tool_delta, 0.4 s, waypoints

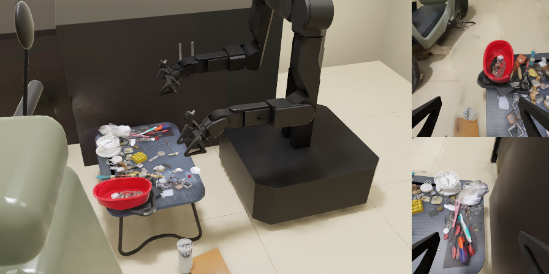R -220 1001 1875, -80 58 -16, -28 -14 95, 99. L -82 972 1353, -79 51 -33, -31 14 94, 99. Base. Camera 1227, 0 56 83, 100 0 0

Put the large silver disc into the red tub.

L500500500500500500500 B520499499
